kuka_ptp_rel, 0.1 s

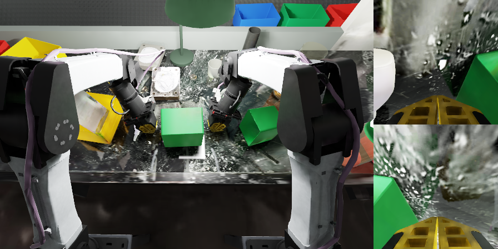R joints 14 134 103 -75 -26 12, 352 -88 23, -35 36 -87, -9 -93 -35, 0. L joints -9 128 94 -71 25 -12, 344 122 26, -30 -38 -87, 17 -92 35, 0. Camera 59 -1 553, 50 1 -87, 1 -100 0

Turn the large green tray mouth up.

R: PTP_REL {A1 0.83, A2 0.17, A3 0.43, A4 0.18, A5 -0.26, A6 0.95}
L: PTP_REL {A1 -1.17, A2 0.10, A3 0.44, A4 0.20, A5 0.18, A6 -1.01}
